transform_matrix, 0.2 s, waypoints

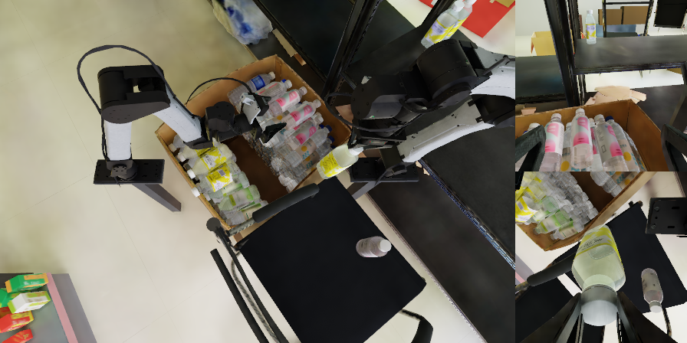R -27 -230 253, -4 20 -98, 0 -98 -20, 30. L 152 -55 96, 42 -89 -14, -90 -43 0, 97. Camera -291 2 829, 33 -1 -94, -1 -100 0
right matrix: 0.999 -0.001 -0.035 -0.027 0.006 -0.979 0.205 -0.230 -0.035 -0.205 -0.978 0.253; gripper: 0.030
left matrix: 0.062 -0.903 0.424 0.152 -0.128 -0.429 -0.894 -0.055 0.990 0.001 -0.143 0.096; gripper: 0.097

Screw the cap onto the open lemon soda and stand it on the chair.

right matrix: 0.997 0.027 -0.075 -0.064 0.039 -0.986 0.161 -0.244 -0.070 -0.164 -0.984 0.242; gripper: 0.020
left matrix: 0.062 -0.903 0.424 0.151 -0.129 -0.429 -0.894 -0.055 0.990 0.001 -0.143 0.096; gripper: 0.098
